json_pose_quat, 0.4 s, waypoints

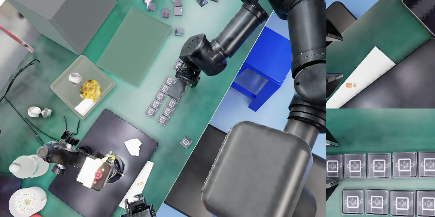R 280 -287 21, 0 0 -100, 100 -5 0, 51. L 203 224 93, 0 0 -100, 73 -68 0, 52. Camera 225 26 1009, 9 -16 -98, -88 -47 0
{"right": {"position": [0.280, -0.287, 0.021], "rotation": [0.002, -0.724, -0.690, 0.001], "gripper": 0.051}, "left": {"position": [0.203, 0.224, 0.093], "rotation": [0.002, -0.917, -0.400, -0.001], "gripper": 0.052}}

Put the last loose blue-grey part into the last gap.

{"right": {"position": [0.264, -0.251, 0.054], "rotation": [-0.001, -0.638, -0.770, -0.001], "gripper": 0.052}, "left": {"rotation": [0.001, -0.917, -0.399, -0.001]}}
